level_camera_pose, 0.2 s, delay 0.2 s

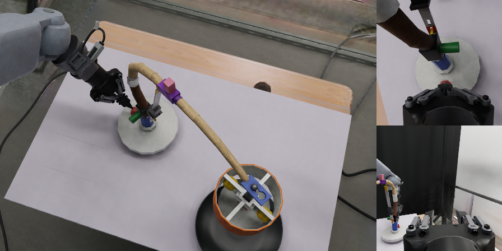R 398 605 305, -70 12 70, 70 -7 71, 45. L -147 914 438, 47 87 -15, -68 25 -69, 0. Camera 983, 0 92 39, 100 0 0
R599651326430512570570493571045 L463728359547587485432525431000

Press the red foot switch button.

L464731359548587485432526432000
